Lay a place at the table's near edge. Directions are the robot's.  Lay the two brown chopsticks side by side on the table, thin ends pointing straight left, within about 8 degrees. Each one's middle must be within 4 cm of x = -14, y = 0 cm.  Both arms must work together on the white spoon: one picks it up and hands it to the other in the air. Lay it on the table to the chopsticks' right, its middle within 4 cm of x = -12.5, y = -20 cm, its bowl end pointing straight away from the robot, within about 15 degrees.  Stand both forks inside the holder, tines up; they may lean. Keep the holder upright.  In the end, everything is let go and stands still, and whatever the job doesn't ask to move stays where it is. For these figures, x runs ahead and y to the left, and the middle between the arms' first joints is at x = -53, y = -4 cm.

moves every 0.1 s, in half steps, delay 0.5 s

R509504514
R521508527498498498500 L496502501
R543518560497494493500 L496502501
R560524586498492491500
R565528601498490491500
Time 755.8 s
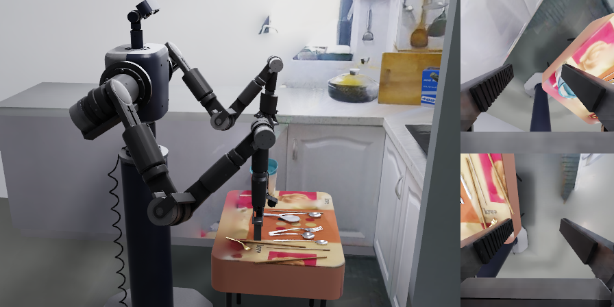C520 R520686590500600503488503401074e463654572 L538675796491600502557507418074e494650779

R570528606498490491500
R570528606500490492489e532488564
R570528608502490492489e530486563
R570530606500490492481
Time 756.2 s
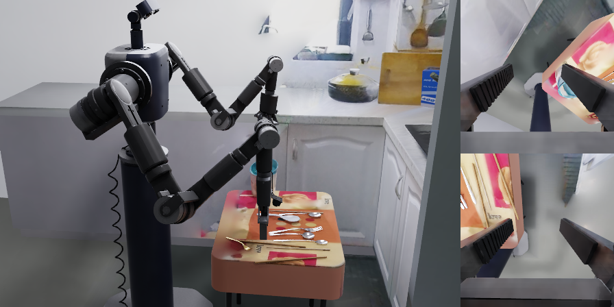C520 R528691601504600501491501400074e466655579 L538675796491600502557507418074e494650778

R568528608500490490490
R570528608502490490486
R568528606502490492492
R568526608502490492492
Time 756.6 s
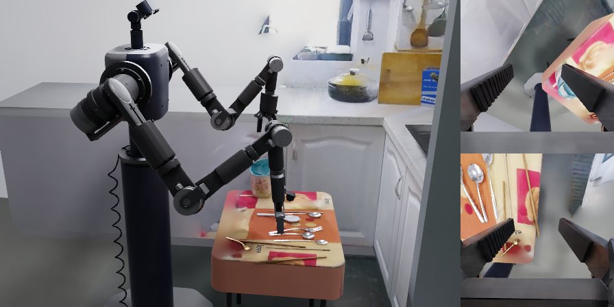C520 R543698622510599500497500400062e472653593 L538675796491600502557507418074e494650778

R568526608502490492500
R565524603502492492500
R563522601502492492500
R542514574501492494500
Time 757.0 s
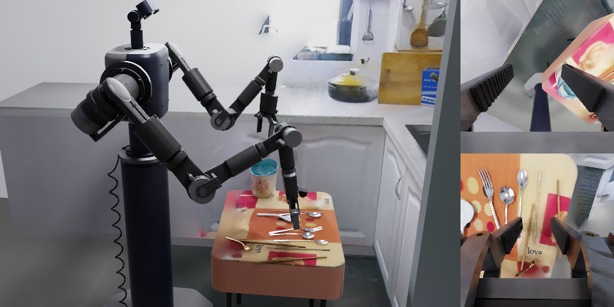C520 R559705644517598501504500400043e477649608 L538675796491600502557507418074e494650778

R525506548
R516502524e512474511
R502496509e507490497
R503496496
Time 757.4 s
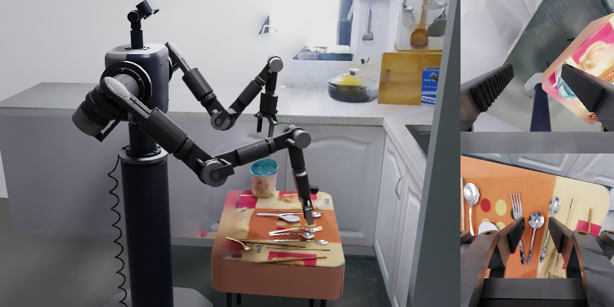C520 R574712665524597503510500401041e482641623 L538675796491600502557507418074e494650778

hold
hold
hold
R500506500
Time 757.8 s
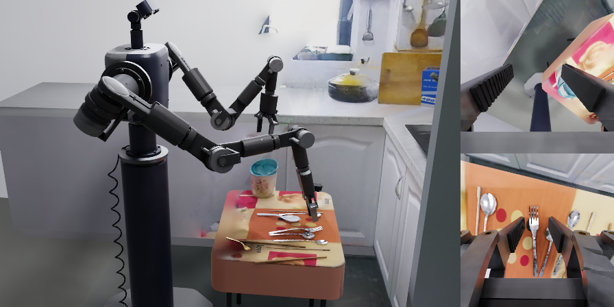C520 R577713672525597504512501401041e485635629 L538675796491600502557507418074e494650778

R500512502
R497526505
R494540507
R493542505
R495540503
R496528501
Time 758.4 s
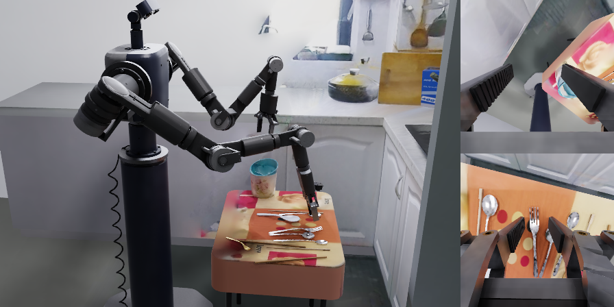C520 R577713672525597504512501401041e485635629 L538675796491600502557507418074e494650778

R498516502e502498490
R500508502e504498489
R501502496
hold
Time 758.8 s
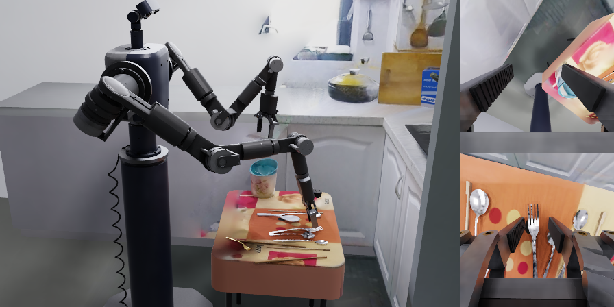C520 R577722672525597503512500401041e484636630 L538675796491600502557507418074e494650778

hold
R500502500
R500504500
R500504500
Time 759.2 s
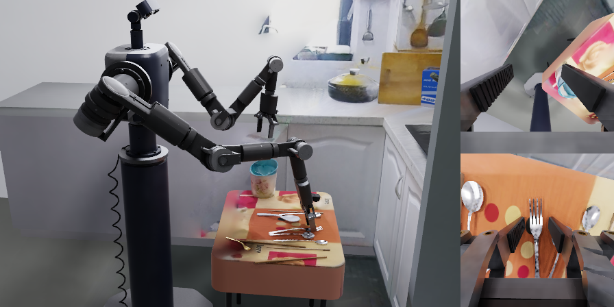C520 R576724673525597504512501401041e484636630 L538675796491600502557507418074e494650778

R500504500
R500504500
R500504500
R500506500
R500504500
R500504500e504498489
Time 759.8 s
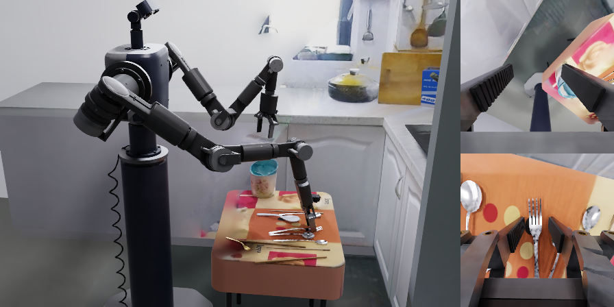C520 R576725673525597504512501401041e484636630 L538675796491600502557507418074e494650778

R500504500e504496489
R503502496
R500504500
R500500500
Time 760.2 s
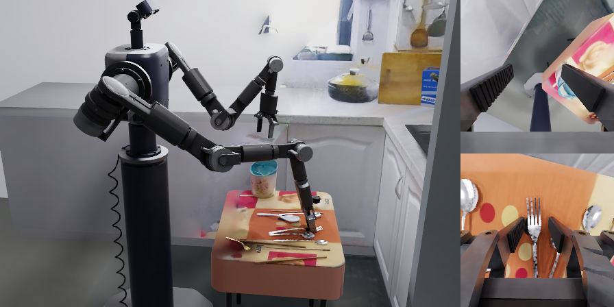C520 R576726672525597503512500401041e484636629 L538675796491600502557507418074e494650778

R500500500
hold
hold
R500498502500500500491
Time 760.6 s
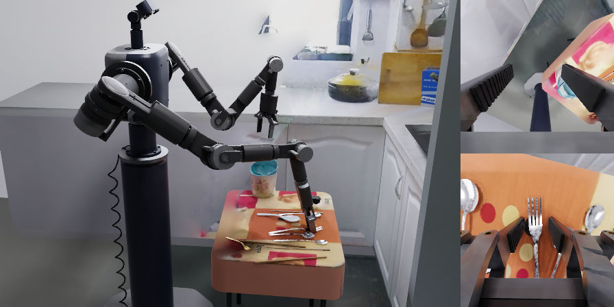C520 R576726673525597504512501401041e485635629 L538675796491600502557507418074e494650778

R498494502500500500491
R498496502500500500463
R500500500500500500469
R500500502500500500478
R500500502500500500478
R500500500500500500478
R500488500
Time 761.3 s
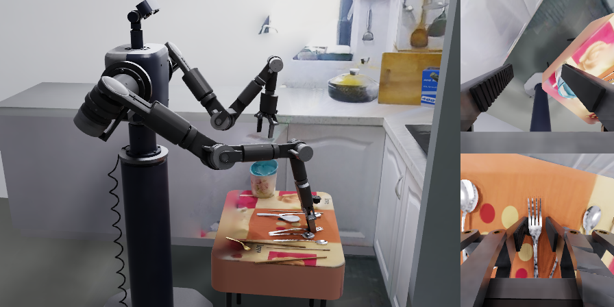C520 R576726672525597503512500401023e485635629 L538675796491600502557507418074e494650778

R500478500
R502458500
R502442498
R504450499
R504468499
R502486500
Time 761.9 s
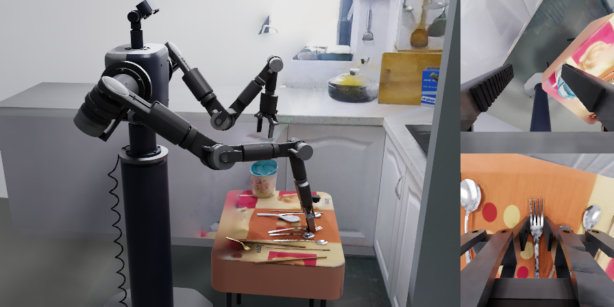C520 R575724673525597503512500401023e485635628 L538675796491600502557507418074e494650778

R502496500e506494491
Re504494491
R501498494
hold
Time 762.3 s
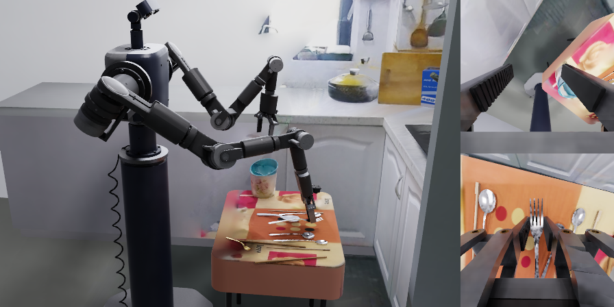C520 R575715673524597503512500401023e486634627 L538675796491600502557507418074e494650778

hold
hold
hold
R495490513501496494490
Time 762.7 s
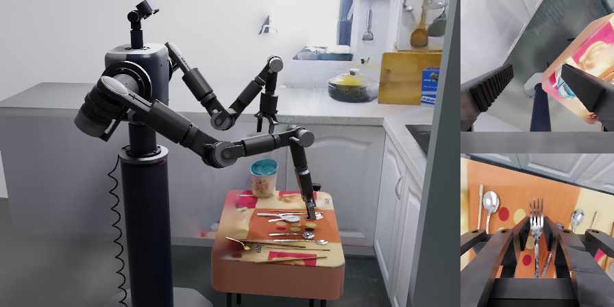C520 R576714673525597504512500401023e486634626 L538675796491600502557507418074e494650778

R490482527504492489490
R479464553507484477490
R470446576509478467490
R463442588510474463490
R461438592510474461490
R458436594514474462490
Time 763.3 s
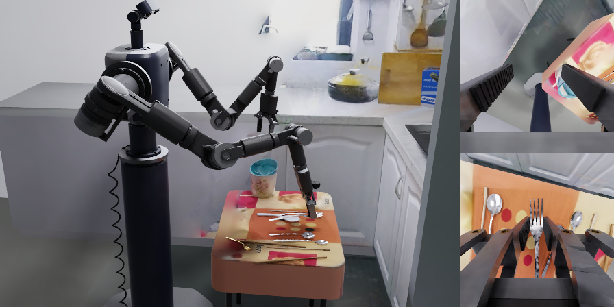C520 R575711676529595506515501401023e484638623 L538675796491600502557507418074e494650778

R458436595515472464490e470536467
R461436590519474467490e473528470
R462442584519476469490
R472462558513484478490
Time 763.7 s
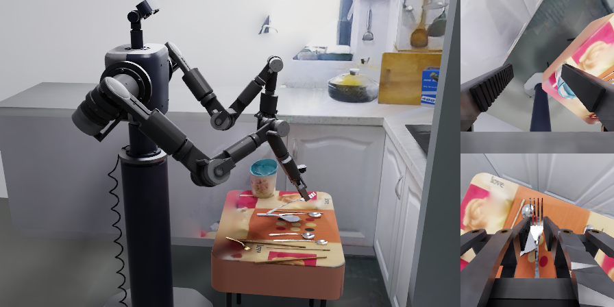C520 R569697694552583519533502406023e476649617 L538675796491600502557507418074e494650778

R479480534509490487490
R489492514503494495490
R495502503
hold
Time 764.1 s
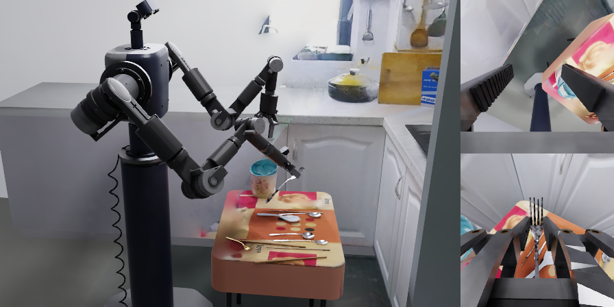C520 R562682714566563541551503414023e470656612 L538675796491600502557507418074e494650778

hold
hold
R496486511503496496490
R491470523506494493490
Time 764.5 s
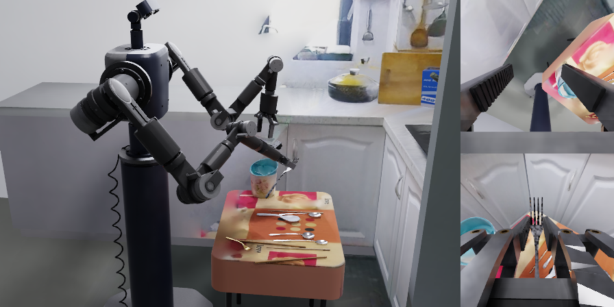C520 R560680719567557547555503417023e468658610 L538675796491600502557507418074e494650778

R483442543511488484490
R474418566515482475490
R468414577520478473490
R462416586524476472490
R461426590528474471490
R458436595530472472490
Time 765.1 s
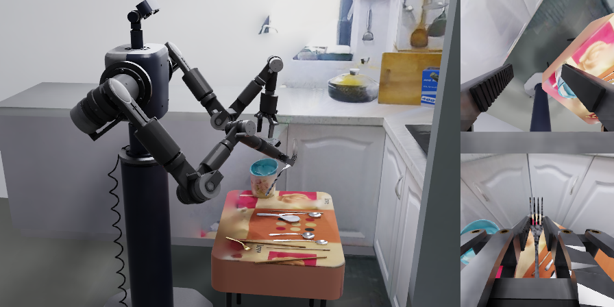C520 R558672724568550553560503420023e467659610 L538675796491600502557507418074e494650778

R457456601534470472490
R455476607536470475490
R474524566520482484490
R487558532507492493490
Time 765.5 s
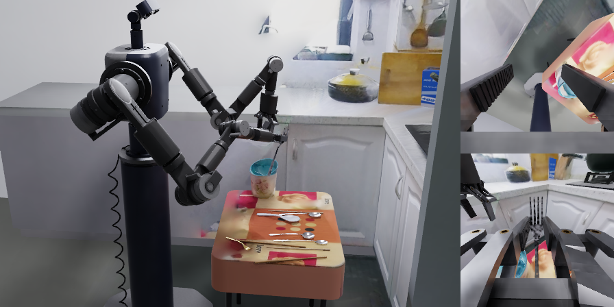C520 R550652743565522572574502433023e467659610 L538675796491600502557507418074e494650778

R496574511
R497582504
R498582502
R498582502
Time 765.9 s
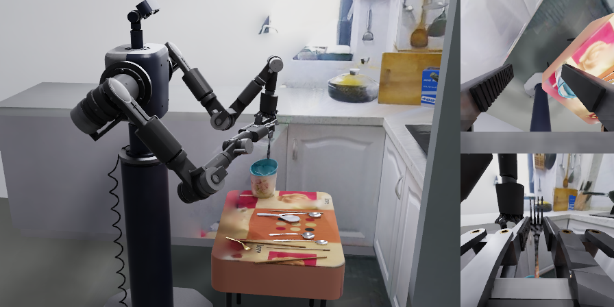C520 R542647762551493586586501449023e468658612 L538675796491600502557507418074e494650778

R500576502
R500572502
R498554502
R498538502
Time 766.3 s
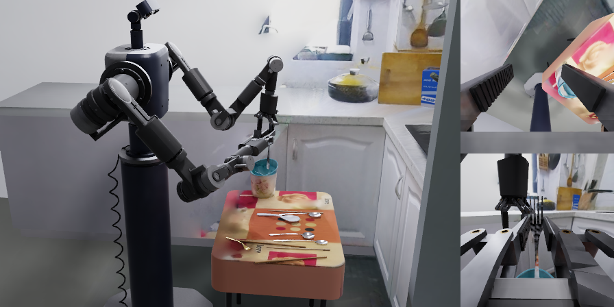C520 R542663763550491586586500449023e467658616 L538675796491600502557507418074e494650778

R500524502
R500514502
R500506502500500500514
R500502502500498500514
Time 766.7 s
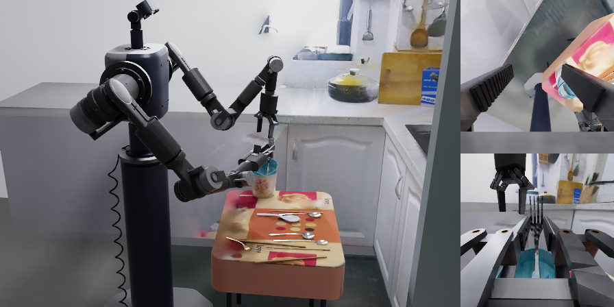C520 R543678763551492586586500449023e465660619 L538675796491600502557507418074e494650778

R500500500500498500513
R500500500500500500505
hold
hold
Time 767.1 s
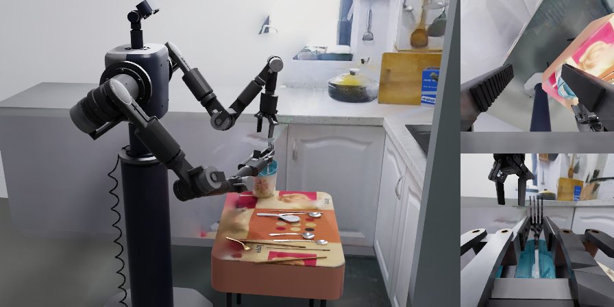C520 R542681763551491586586501449023e464660621 L538675796491600502557507418074e494650778

hold
hold
hold
hold
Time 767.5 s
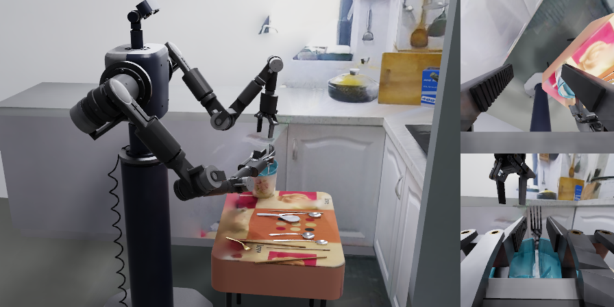C520 R542681763550492586587501450034e464660620 L538675796491600502557507418074e494650778

hold
R492496488
R486494479
R475492452
R463490431
R471500412493508507500
R485508403485516513500
R512516394477530524500
R535530389468542534500
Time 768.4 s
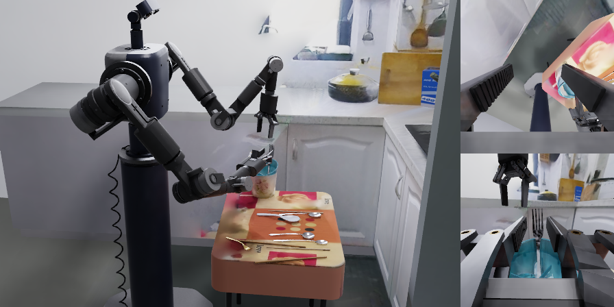C520 R538679759550491586587501450034e461663614 L538675796491600502557507418074e494650778

R537528389472546539500
R536524393474546539500
R527522399477546542500
R518522404481544545500
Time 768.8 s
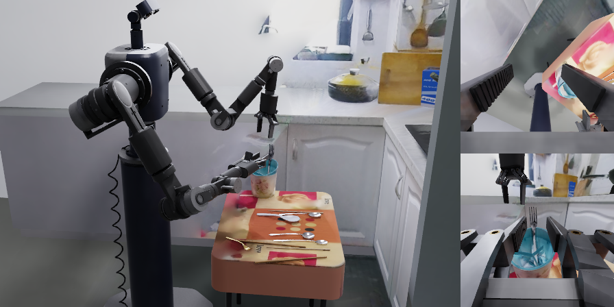C520 R536682740560508580580501440034e448670603 L538675796491600502557507418074e494650778

R511516406484542546500
R506516411486542546500
R497514414492544547500e580462547
R491516414496544548500e598458520
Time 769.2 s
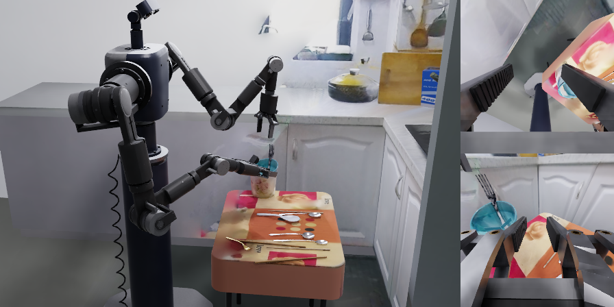C520 R543690716574546549554504416034e429678618 L538675796491600502557507418074e494650778

R495516405492540547500
R490518410496542550500
R481518412502544549500e584454497
R473520413506544548500e585462466
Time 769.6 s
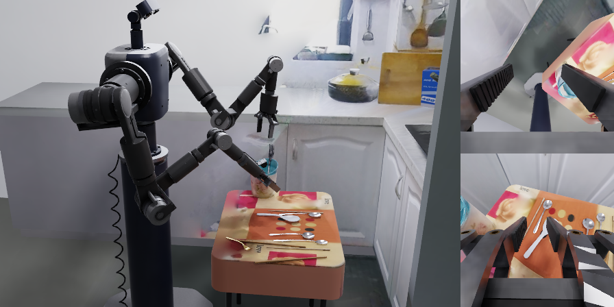C520 R542696695561576520520509402034e434673637 L538675796491600502557507418074e494650778

R470522400507542546500
R458524406513542548500
R445526411521544547500e532498443
R436528413526546544500e519510428
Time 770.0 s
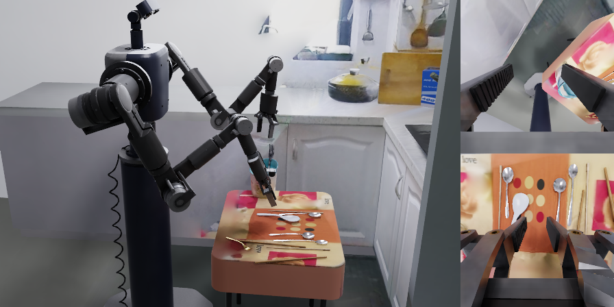C520 R537702676530595502485507401034e451665640 L538675796491600502557507418074e494650778

R438528406522542541500
R438526416523542539500
R455520442517530528500
R473514462510518518500
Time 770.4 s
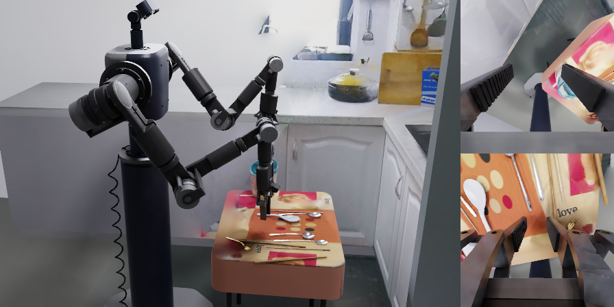C520 R529706659499600506456505410034e461660635 L538675796491600502557507418074e494650778

R488508481504508509500e499506475
R497502493e497504483
R499500496
hold
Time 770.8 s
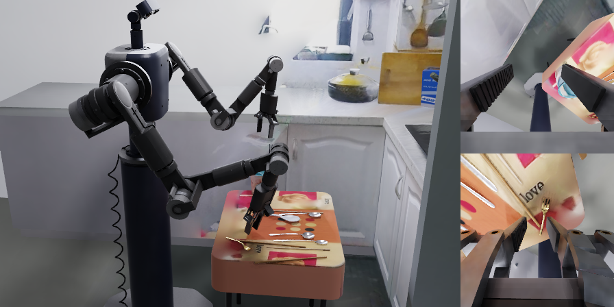C520 R515712640474592528428501430034e463663623 L538675796491600502557507418074e494650778

hold
R502512500
R501522504
R501538506
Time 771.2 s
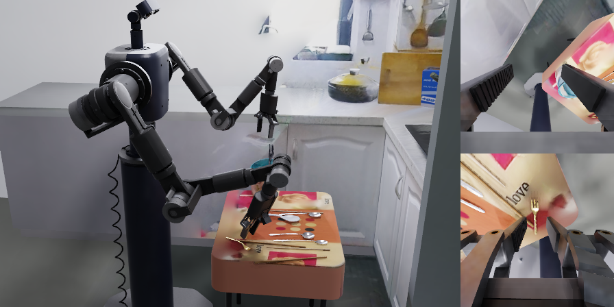C520 R513712638471590531426500433034e463664619 L538675796491600502557507418074e494650778

R503554507
R499548504
R498536502
R498522502e493506486
R498510502e495506485
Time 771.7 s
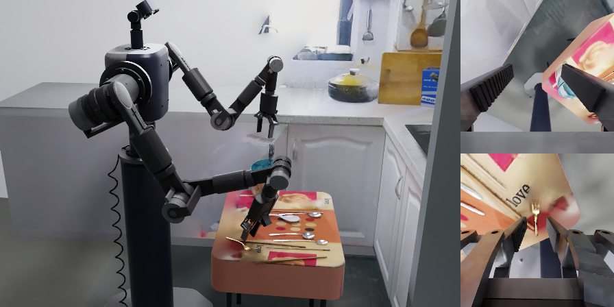C520 R514716639472591531426500433034e463664619 L538675796491600502557507418074e494650778

R499504496500502500466
R500500498500502500466
R500502500500500500479
R500500500500500500487
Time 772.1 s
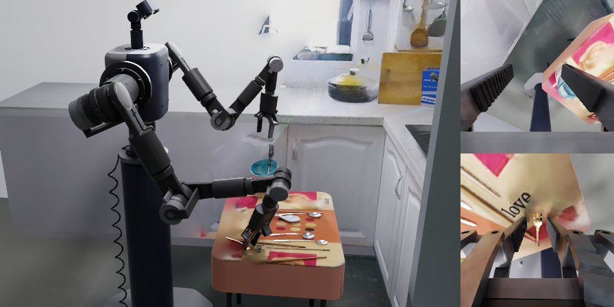C520 R514725640471590532426500433034e461665619 L538675796491600502557507418074e494650778

R500500500500500500487
R498500500500500500487
R498490500
R500478500
